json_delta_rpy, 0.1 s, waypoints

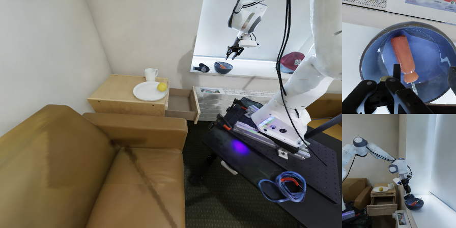R 469 -437 385, 20 -13 -97, 59 81 1, 60. Camera 95 635 674, 49 -50 -72, -67 -74 6

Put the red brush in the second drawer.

{"arm": {"position": {"x": 9.5, "y": -7.7, "z": 8.3}, "rotation": {"roll": -0.9, "pitch": -1.2, "yaw": -1.7}}}
